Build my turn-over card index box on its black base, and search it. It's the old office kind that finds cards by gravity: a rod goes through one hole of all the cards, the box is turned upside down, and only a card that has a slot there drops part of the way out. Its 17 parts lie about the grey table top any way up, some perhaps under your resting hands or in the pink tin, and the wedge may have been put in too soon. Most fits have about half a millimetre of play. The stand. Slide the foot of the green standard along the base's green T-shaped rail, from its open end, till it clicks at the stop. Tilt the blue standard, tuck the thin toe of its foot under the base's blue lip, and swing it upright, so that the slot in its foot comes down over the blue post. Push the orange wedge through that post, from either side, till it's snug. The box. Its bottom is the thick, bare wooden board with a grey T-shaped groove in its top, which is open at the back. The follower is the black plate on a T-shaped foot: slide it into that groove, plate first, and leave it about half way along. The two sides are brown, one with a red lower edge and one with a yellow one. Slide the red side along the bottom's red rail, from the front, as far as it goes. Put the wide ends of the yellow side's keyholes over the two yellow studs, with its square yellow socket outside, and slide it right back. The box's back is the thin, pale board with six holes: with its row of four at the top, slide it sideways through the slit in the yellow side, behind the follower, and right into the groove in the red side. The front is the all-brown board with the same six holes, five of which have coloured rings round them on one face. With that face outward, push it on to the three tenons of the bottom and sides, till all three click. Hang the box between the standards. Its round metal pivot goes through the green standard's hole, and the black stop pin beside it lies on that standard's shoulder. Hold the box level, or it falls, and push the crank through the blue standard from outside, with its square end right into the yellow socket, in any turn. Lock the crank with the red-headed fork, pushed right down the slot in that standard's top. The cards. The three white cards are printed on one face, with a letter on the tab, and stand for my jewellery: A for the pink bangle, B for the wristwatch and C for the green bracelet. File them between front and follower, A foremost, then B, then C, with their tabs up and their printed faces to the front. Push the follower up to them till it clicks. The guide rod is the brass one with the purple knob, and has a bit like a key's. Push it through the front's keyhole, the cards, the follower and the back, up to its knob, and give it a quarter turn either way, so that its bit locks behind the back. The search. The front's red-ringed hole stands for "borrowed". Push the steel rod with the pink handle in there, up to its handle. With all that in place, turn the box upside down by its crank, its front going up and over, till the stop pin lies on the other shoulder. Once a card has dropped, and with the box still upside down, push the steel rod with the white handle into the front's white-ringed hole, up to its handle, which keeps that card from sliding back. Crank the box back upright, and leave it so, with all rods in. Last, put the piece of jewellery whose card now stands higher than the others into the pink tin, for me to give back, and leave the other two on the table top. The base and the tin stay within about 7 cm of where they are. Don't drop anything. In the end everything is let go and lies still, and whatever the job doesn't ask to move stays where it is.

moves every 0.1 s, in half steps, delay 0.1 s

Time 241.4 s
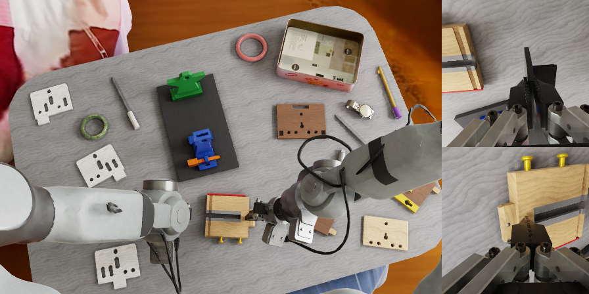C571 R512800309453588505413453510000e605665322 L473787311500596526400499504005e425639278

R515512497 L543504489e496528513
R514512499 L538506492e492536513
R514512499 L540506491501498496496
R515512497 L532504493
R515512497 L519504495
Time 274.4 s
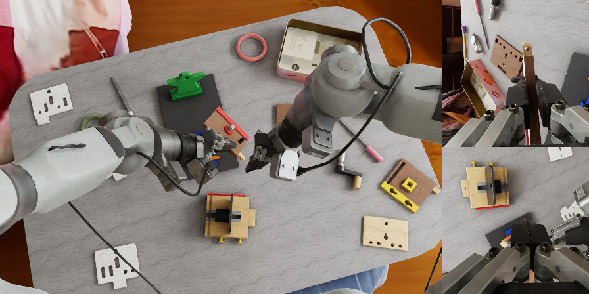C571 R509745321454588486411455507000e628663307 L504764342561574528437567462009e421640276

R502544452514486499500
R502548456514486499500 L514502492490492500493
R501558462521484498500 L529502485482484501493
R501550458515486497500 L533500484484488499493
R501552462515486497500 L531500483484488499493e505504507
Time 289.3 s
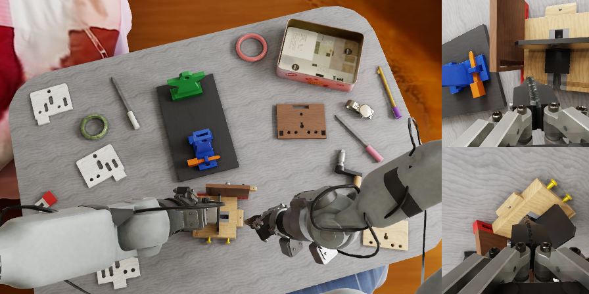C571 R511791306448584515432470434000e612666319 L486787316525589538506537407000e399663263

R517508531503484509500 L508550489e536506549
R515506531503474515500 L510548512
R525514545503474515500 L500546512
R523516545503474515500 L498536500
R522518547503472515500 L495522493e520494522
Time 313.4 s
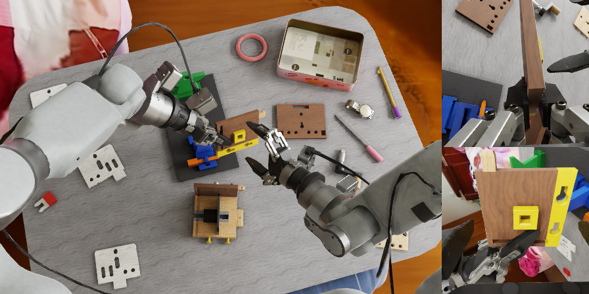C571 R510760344435537566502588453100e610664320 L502764344565576494544456422009e422652283

R510496492
R507498495
R505500497
R502500498
hold
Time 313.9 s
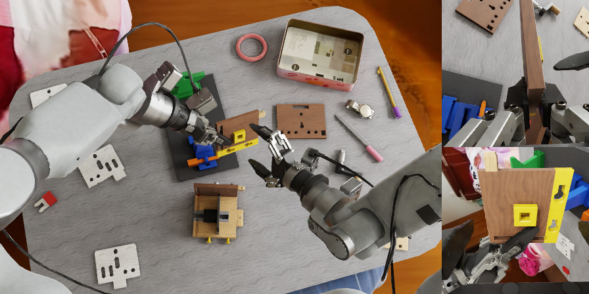C571 R511759343435537566502588453100e611663319 L502764344565576494544456422009e422652283

hold
R531502497486504498460
R562504495470508497460
R545496500480506498460
R543498499482506499460
R560510492470506497460
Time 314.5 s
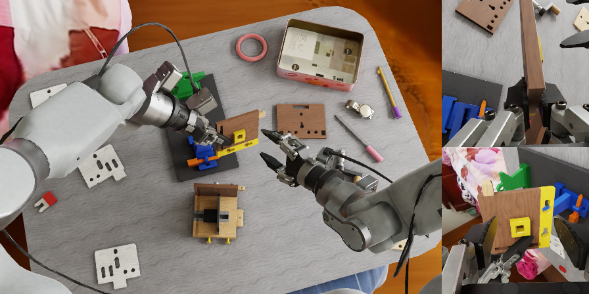C571 R519760342437546563501581441060e619655312 L502764344565576494544456422009e422652283

R543502499482506497460
R541504499482508497469
R554524481468508496484
R546524482472508497500 L496484477504506499492
R529524485478506498500 L490466452511512498492
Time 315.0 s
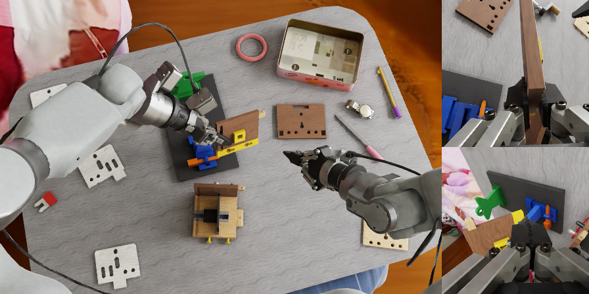C571 R531764338442563552500563423000e628644300 L502764344565576494544456422009e422652283

R520530479478506498500 L488454443513512496492e453466447
R516518491488504498500 L494470462509508497492e466482463
R500520486488504500500 L497484457509508497492
R494530477480506498500 L492490440513512496493
R489534472476506498500 L487490427513512496493
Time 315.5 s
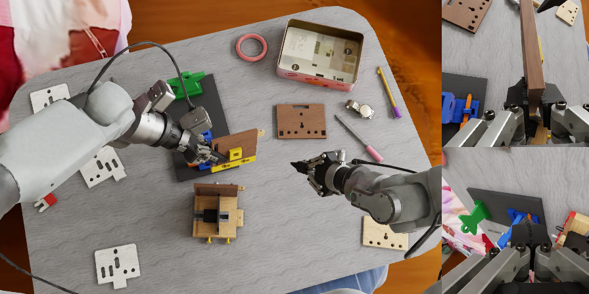C571 R536770334445572543497550413000e629642298 L500758332566575494535463414009e414646274

R491520484486502498500 L493494450507508497492
R486518485488502498500 L494502452507508497492
R480526476480504498500 L490512443513510498493
R472528473478504498500 L486518429513512498492
R482518487486502498500 L495510450507508497492
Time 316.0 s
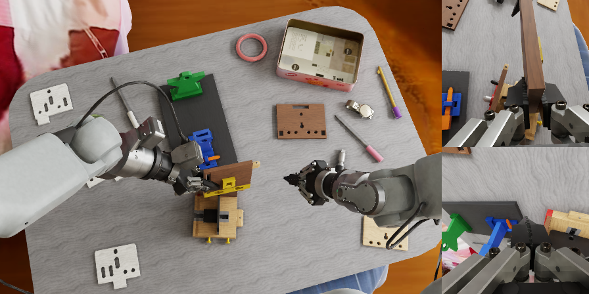C571 R532777327448579532493533406000e625644303 L496758318567574496526471408009e406644264

R478516486486502498500 L496518457507508497493
R473522481480506498500 L490532452513512496492
R466524476478504498500 L488540439511512496492
R478516486486502498500 L494528456505506497492
R476514488488502500500 L496534463505506497492
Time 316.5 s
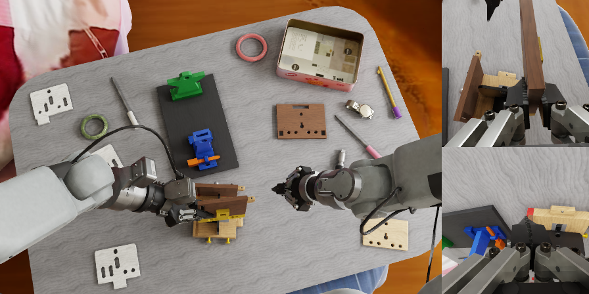C571 R526783321451585519490516402000e618647310 L493766303568573496515480403009e401647258

R471520481480504498500 L494548462511510496492
R465522480478504496500 L493560450511512496492
R475514492488504498500 L496538467507506497492
R474514487486504500500 L498542475505506497492
R469520480478504498500 L498556479511510498492
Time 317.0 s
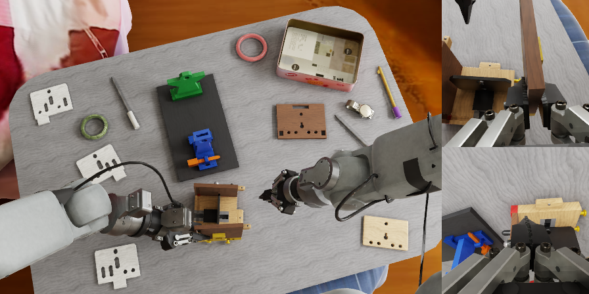C571 R519786317453588509487503401000e612649315 L492776295569572496507488401009e398652257

R460520483478504498500 L495572473511512498492
R475512492488504498500 L497544481507506497492
R468518486484504499500 L497542491504504499492e497536508
R457524476476506498500 L500548500506506499492
R466520488482504497500 L500540500504504499492
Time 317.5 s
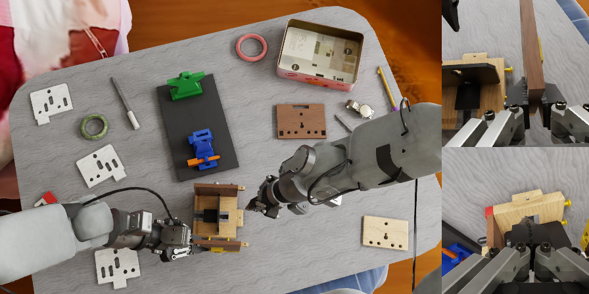C571 R511791311455589493482483403000e603654320 L491790290570571496497497400009e398662260

R476524496494500499500 L501528508
R482530497498500500500 L501524514
R487530494 L500522512
R490520498 L500516510
R494518499 L501508508
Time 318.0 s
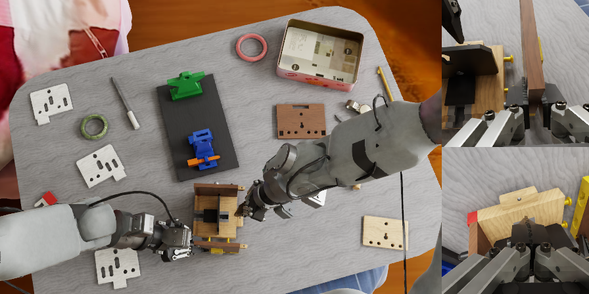C571 R506798309455589488481478404000e596660324 L491797291570571495495498400009e399668264

R496516499 L501502504
R500516500
R500510500
R504508501
R508510499
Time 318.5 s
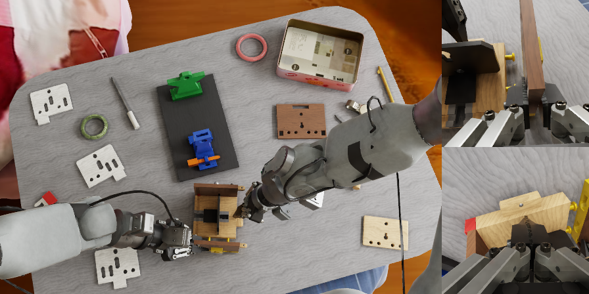C571 R505800309455589488481477405000e594662325 L491797292570571495495498400009e399668265

R512512500
R512514500
R512512500
R512512500
R512512500
R512512500
R512512500
R512512500
R512512500
R512512500
R512512500
R512512500
R512512500
R512512500
R512512500
R512512500 L503500507
R512512500 L504500511
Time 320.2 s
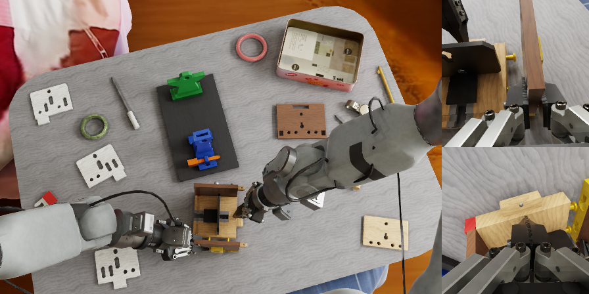C571 R505800309454588488481477404000e595662325 L491797292571571496496498400009e399669265

R512512500 L504500513
R512512500 L502500511
R512512500 L502500513
R512512500 L502500513
R512512500 L499500516
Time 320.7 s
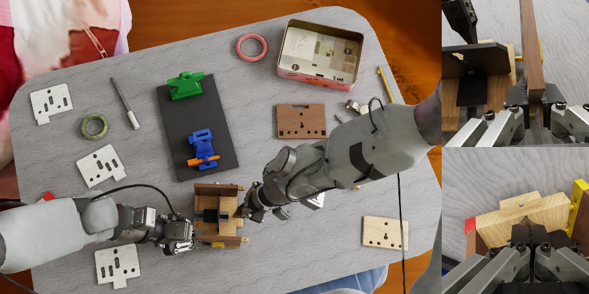C571 R505800309454588488481477404000e595662325 L492797295571571496496498400009e401669266

R512512500 L500500514
R512512500 L500500510
R512512500
R512512500
R512512500
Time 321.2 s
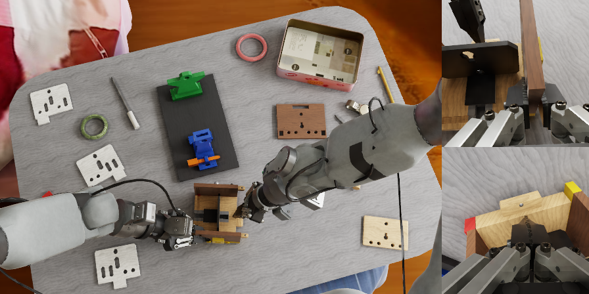C571 R505800309454588488481477404000e595662325 L492797297571571496495498400009e401669267

R512512500
R512512500
R512512500
R512512500
R512512500
R512512500
R512512500
R512512500
R512512500
R512512500 L496500501502498500492
R512512500 L491500503
R512512500 L487500502
R512512500 L486500501
R512512500 L481500503
R514512500 L479500502
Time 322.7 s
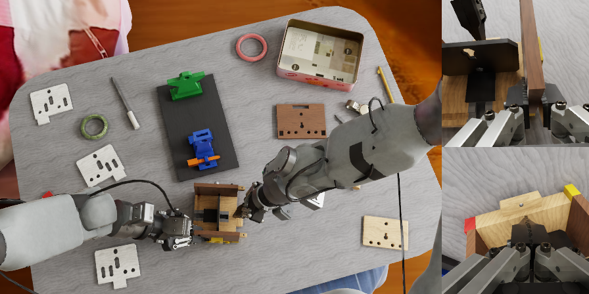C571 R505800309454588488481477404000e595662325 L491797297571570496496499400009e401669266

R514512500 L484500501
R516514499 L487502502
R516514499 L490502500
R516514499 L490502500
R516514499 L490502500
R516514499 L490502500
R516514499 L490500500
R516514499 L490500500
R516514499 L490502500
R516514499 L490502500
R516514499 L490500500
R516514499 L490500500
R516514499 L490502500
R516514499 L494502501500500500505
R516514499 L498502502
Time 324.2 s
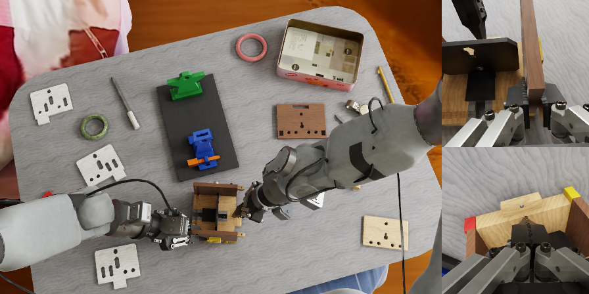C571 R504800309453588488481477404000e595662325 L490797298571570497496499400009e400669266

R516514499 L502502502
R516512499 L504502503
R516512499 L502502502
R516512499 L497502504
R516512499 L493502503
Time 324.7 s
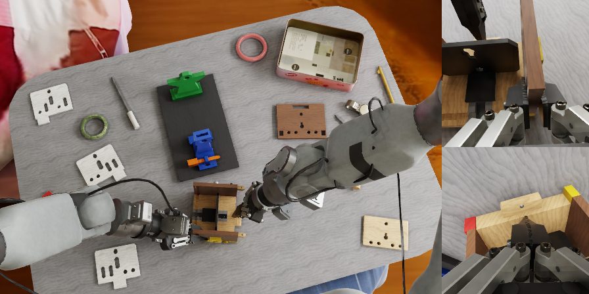C571 R504800309453588488481477404000e595663325 L490798298571570496496499400009e401669266

R516512499 L487502504
R516512499 L483502503
R516512499 L481504503
R516512499 L485504503
R516512499 L487504504
